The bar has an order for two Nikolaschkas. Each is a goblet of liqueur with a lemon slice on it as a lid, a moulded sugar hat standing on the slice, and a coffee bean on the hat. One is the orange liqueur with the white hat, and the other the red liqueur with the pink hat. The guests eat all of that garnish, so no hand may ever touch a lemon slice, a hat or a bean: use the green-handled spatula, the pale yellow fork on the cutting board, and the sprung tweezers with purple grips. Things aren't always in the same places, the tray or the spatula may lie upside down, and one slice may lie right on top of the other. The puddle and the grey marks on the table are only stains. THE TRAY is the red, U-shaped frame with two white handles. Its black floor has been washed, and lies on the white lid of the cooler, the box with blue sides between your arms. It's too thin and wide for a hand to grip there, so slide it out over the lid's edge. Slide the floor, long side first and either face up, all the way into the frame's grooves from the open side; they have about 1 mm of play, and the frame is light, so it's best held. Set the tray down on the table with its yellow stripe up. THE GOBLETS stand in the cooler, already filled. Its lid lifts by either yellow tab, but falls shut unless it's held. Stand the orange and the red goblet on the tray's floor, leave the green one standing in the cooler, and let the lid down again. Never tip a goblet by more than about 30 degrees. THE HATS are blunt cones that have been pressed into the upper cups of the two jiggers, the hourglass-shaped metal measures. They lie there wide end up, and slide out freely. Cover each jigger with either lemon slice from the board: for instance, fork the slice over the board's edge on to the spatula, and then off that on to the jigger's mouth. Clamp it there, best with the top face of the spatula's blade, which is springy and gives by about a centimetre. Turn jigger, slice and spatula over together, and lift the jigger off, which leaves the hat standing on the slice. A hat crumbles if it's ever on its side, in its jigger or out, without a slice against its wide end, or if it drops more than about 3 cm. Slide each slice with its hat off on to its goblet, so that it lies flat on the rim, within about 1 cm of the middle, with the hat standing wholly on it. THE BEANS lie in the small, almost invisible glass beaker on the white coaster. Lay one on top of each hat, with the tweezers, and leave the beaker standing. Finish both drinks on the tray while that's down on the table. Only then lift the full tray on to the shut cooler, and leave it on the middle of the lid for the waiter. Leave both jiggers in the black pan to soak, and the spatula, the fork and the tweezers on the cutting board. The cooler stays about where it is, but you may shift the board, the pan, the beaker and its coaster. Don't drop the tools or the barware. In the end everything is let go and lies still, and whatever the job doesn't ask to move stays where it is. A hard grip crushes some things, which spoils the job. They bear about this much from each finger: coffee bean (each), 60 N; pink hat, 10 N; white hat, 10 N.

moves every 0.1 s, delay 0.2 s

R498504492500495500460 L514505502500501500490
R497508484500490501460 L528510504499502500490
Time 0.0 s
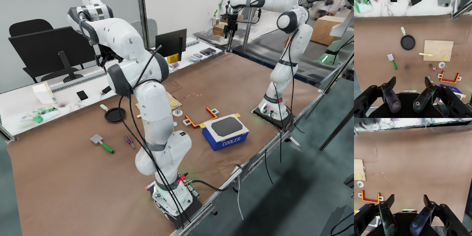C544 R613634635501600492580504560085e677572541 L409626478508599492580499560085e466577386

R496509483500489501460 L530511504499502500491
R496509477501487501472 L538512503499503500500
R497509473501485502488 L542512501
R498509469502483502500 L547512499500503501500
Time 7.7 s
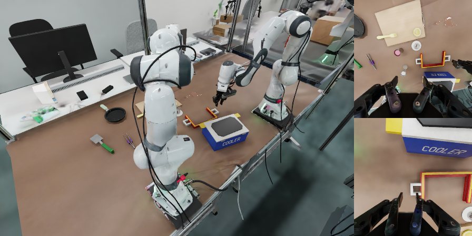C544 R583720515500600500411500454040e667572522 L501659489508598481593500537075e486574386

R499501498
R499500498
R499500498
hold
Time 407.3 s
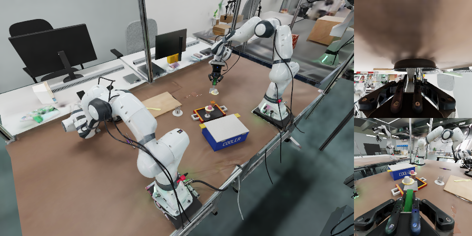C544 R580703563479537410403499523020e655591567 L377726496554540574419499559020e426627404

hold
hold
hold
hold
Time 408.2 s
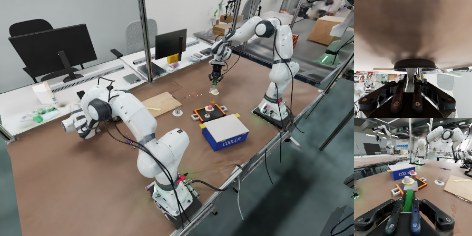C544 R581703563479538410403499523020e655591566 L377726496554540574419499559030e426627403

L501500499500500500520
L501500499500500500509
hold
hold
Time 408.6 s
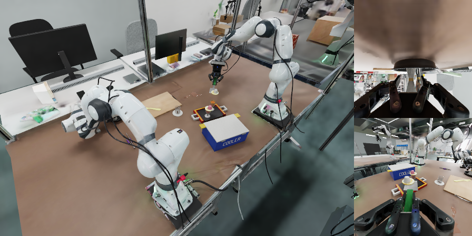C544 R580703563479538410403499523020e655591566 L377726496554540574419499559062e425627403

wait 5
L497499494
L494498489
L490497485
L489496482
L489486478
L489476476500503500500
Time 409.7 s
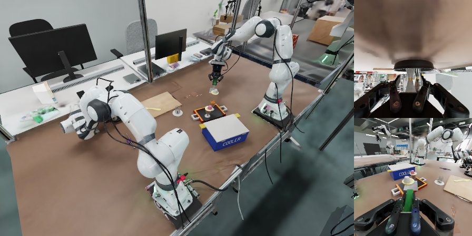C544 R580703563479538410403499523020e655591566 L374726493552540576418499557062e424626402

L488464473499504501500
L488456471499504502500
L498453476498503508474
L509453482496503512474
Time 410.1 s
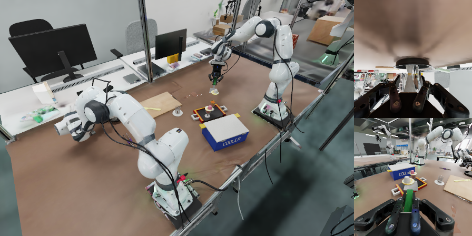C544 R581703564478538410403499523020e655591566 L369719488552539576418498557062e424623399

L526459493495503518475
L538467502495502523490
L547473508494501526500
L552477508493502528500
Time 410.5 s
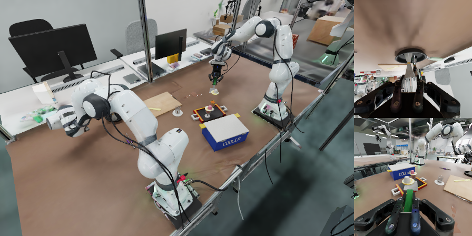C544 R581703564478538410403499523020e655591566 L368707486547546575420486558036e430610397

L553480506493502528500
L552482503492503528500
L550484502492504527500
L548486502491505527500
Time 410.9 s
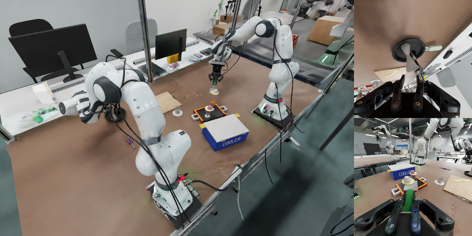C544 R581703564478538410403499523020e655591566 L382702494532562572427468560036e447594398

L547489504491506526500
L546490506490506526500
L545492508490507526500
L544493510489507526500
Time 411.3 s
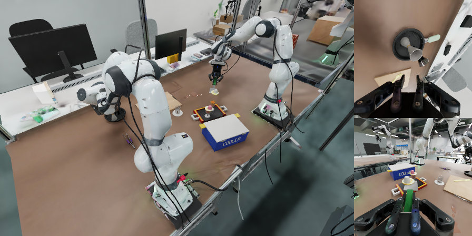C544 R581703564478538410403499523020e655591566 L395700498516575565440455566036e461584397

L544493511489508525500
L543493512489507524500
L540494512490506523500
L538494513490505522500
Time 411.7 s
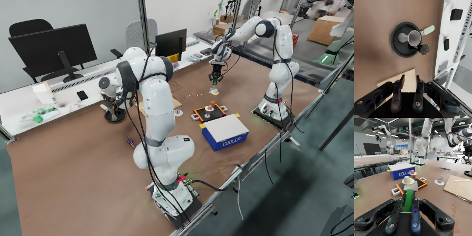C544 R581703564478538410403499523020e655591566 L409700503499584555459450576036e472581397

L533496511491504519500
L527497509492503517500
L519499506493502515500
L514502506493502514500
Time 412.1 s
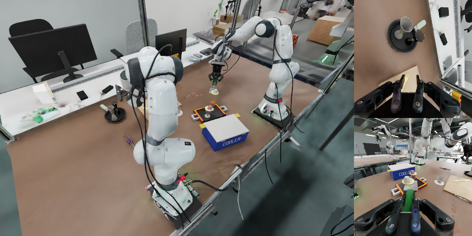C544 R580703564478538410403499523020e655591566 L422700508484587547476451584036e481581399

L512505507492501513500
L511507510492501514500
L514510512491502515500
L516513514489503516500
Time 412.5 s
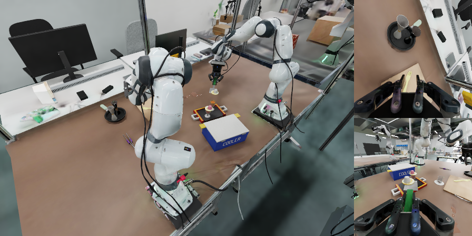C544 R580703564478538410403499523020e655591566 L428702510475588540485455588036e491582401

L519518517486504518500
L519520521484504520500
L519522525483504522500
L517523527482505524500
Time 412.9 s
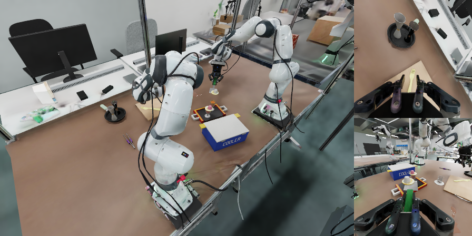C544 R580703563478537410403499523020e655591566 L436708511465589530496466594036e504589406

L515523527483505524500
L511519525485504522500
L506513523488503519500
L502507520491502516500
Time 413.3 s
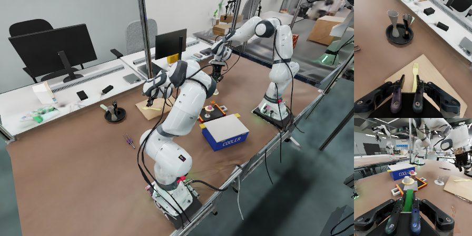C544 R580703563478537410403499523020e655591566 L445719515451586517507485599036e519602413

L499502517494501513500
L498499514496500511500
L498496512497500509500
L499495511498500508500
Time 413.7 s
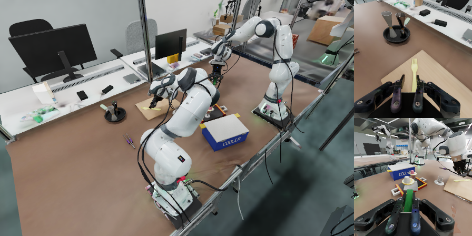C544 R580703563478537410403499523020e655591566 L447726518443582511511495599036e526613417

L499495510498500508500
L500495510498499508500
L501496510498499507500
L502496510499499507500
